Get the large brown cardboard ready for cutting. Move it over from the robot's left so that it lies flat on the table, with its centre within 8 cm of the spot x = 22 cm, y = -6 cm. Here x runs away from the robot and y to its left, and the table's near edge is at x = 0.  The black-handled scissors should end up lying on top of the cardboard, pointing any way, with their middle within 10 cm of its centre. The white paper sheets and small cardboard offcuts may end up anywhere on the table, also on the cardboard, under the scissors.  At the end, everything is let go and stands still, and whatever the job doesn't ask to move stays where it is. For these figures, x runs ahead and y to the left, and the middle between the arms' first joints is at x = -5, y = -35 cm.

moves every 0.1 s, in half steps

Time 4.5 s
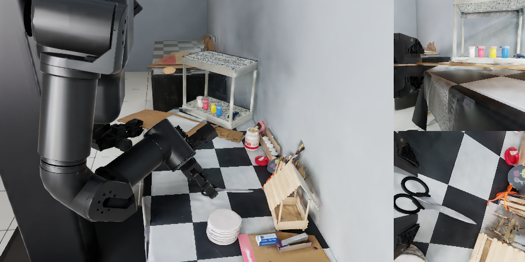C529 R509665456549584522541499409062e443598371 L436668580559509580495600493003e391577515

R479420499501482498490 L496476484
R488438500501486498490 L497482486504500498498
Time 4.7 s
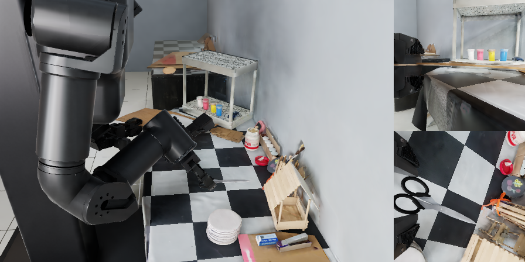C529 R507658456548584525547499412062e443598368 L435666579559508580496600493003e389576514

R497468501501492498490e520498482 L497490493
R501488498e518498485
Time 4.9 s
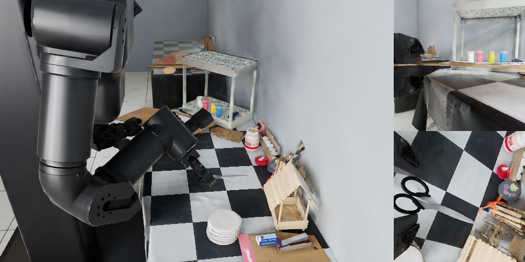C529 R507655456548584526549500413062e444598367 L435665578559507580496600494003e389576513

hold
hold
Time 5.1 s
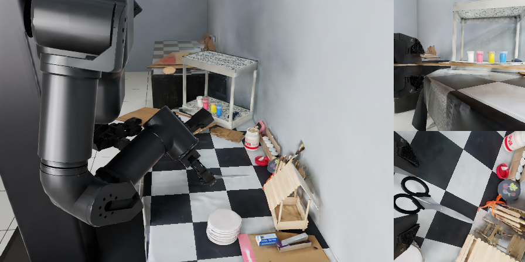C529 R507655456548584526549499413062e445598367 L435665578559507580496600494003e389576513

hold
hold
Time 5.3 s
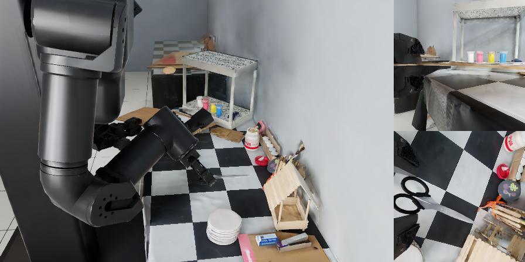C529 R507655456548584526549499413062e445598367 L435665578559507580496600494003e389576513

hold
hold
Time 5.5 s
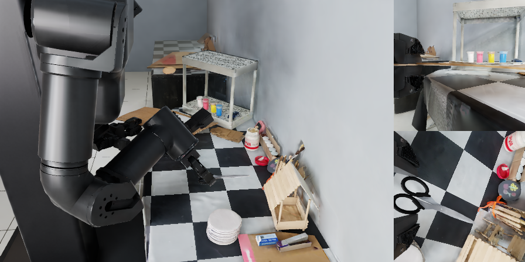C529 R507655456548584526549499413062e445598366 L435665578559507580496600495003e389576513

hold
R497500510502496501490 L510500483500510500498
R494500518500494500490 L521500464500518500498
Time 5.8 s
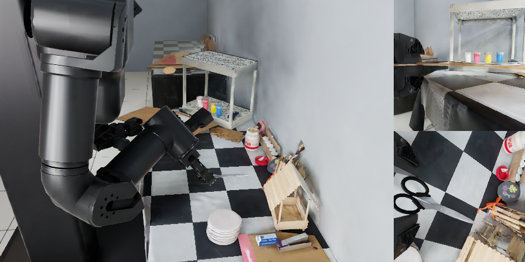C529 R507655457548584527550500413062e446598367 L437665576563506578496600495003e389576514

R488502528500488500490 L536502435499528502498
R483502536500484500490 L547502416499536502498
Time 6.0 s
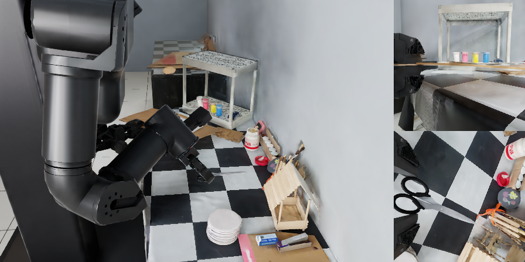C529 R505655460546584530554500416062e447598368 L441665569571506570495600496003e388575514

R485502537500484500490 L552502408499540502498
R485502540500484500490e534502513 L551502410499542502498
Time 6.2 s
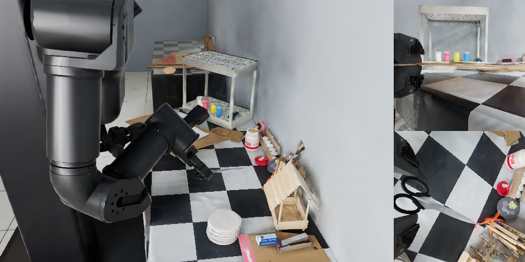C529 R503655464544584532559500419062e450598369 L446665559580507559494600497003e388575515

R485502540500484500490e538502514 L556502410497540501498
R485500540498484499490 L559502412496540502498e500496507
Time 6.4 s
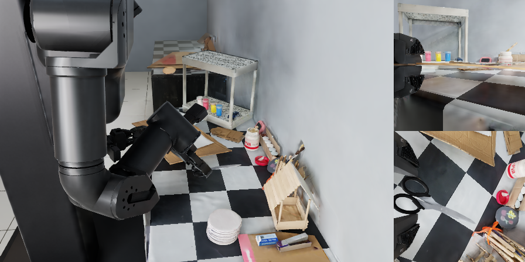C529 R502656468543584534563500422062e453598370 L452665550588508547493600497003e388574517

R484500539500484500490 L562502416498538503498e499494509
R482502543500484500490 L560502426499534506498
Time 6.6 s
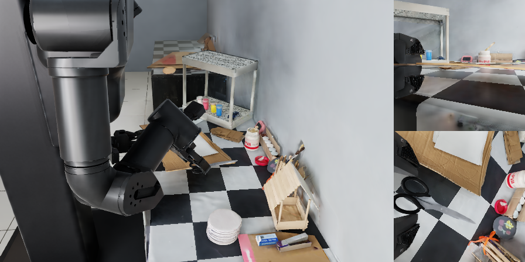C529 R500656472541584537567500426062e455599373 L458665542593509535491600498003e388573518

R484504539498484499490 L563504433498532508498
R483502541500484500490e535498519 L566504437496532507498
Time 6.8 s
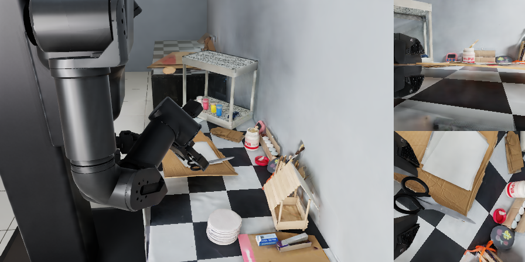C529 R498656476538584539572500430062e458599375 L465666535596513524487599498003e389573521

R485502537500484500490e538496518 L564506443498528508498
R487502537498484499490 L567504447498526508498
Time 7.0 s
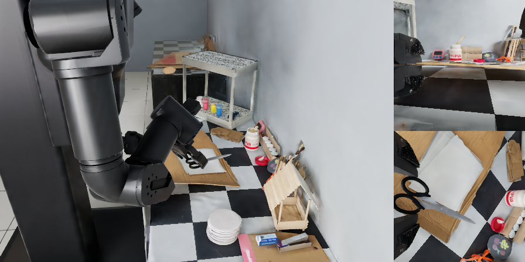C529 R497656480536584541575500434062e461598377 L471667530598516514484599499003e390572524

R487508534500488500490 L540506468496516523514
R489516526500490500490 L511512490495506536510
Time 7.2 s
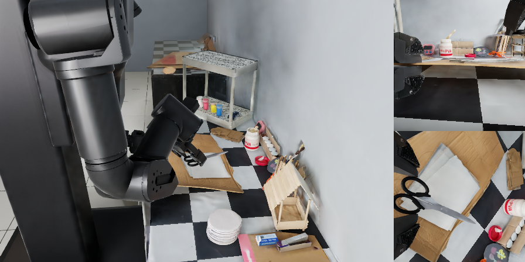C529 R495657483534584543578500437062e463598379 L475668527596526509474597498007e390569528

R490522520500490500490 L488512497495500539512
R491520523500492500490e529494510 L485508498496500537507
